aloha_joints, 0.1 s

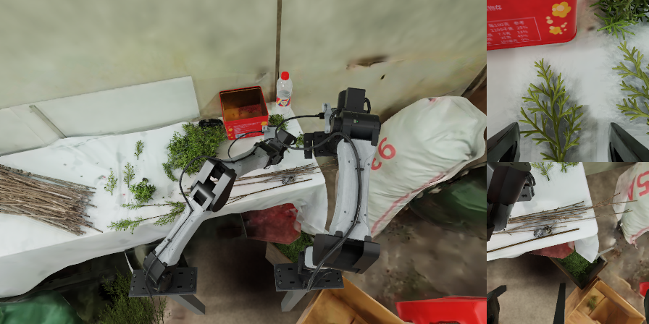R joints -13 77 98 -85 -6 -11, 273 -273 309, 46 1 -89, -1 -100 -1, 98. L joints -45 149 121 -26 -32 -35, 502 -142 27, 73 2 -68, 3 -100 -1, 62. Camera -192 -45 938, 57 1 -82, -3 -100 -3
[-0.788, 2.596, 2.113, -0.452, -0.567, -0.616, 0.63, -0.224, 1.347, 1.718, -1.479, -0.107, -0.185, 1.00]

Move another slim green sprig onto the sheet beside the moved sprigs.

[-0.771, 2.623, 2.120, -0.443, -0.542, -0.601, 0.64, -0.224, 1.347, 1.718, -1.479, -0.107, -0.185, 1.00]
